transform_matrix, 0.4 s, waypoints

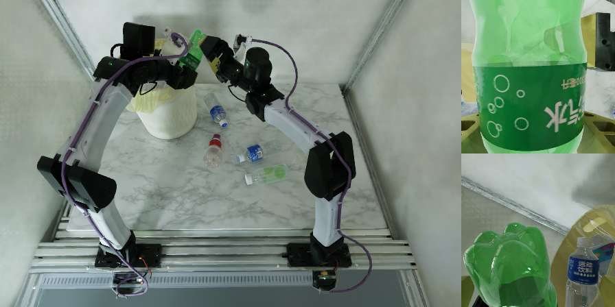R 504 51 390, 63 77 12, 40 -19 -90, 93. L 469 113 359, 67 -50 -55, -64 -76 -9, 53. Camera -110 -9 851, 51 -1 -86, -1 -100 1
right matrix: 0.665 0.399 0.631 0.504 -0.614 -0.190 0.766 0.051 0.426 -0.897 0.118 0.390; gripper: 0.093
left matrix: 0.374 -0.642 0.669 0.469 -0.410 -0.762 -0.502 0.113 0.832 -0.087 -0.548 0.359; gripper: 0.053

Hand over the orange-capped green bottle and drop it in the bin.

right matrix: 0.672 0.338 0.659 0.456 -0.410 -0.571 0.711 -0.007 0.616 -0.748 -0.246 0.343
left matrix: 0.367 -0.496 0.787 0.486 -0.302 -0.863 -0.404 0.147 0.880 -0.090 -0.467 0.395; gripper: 0.014
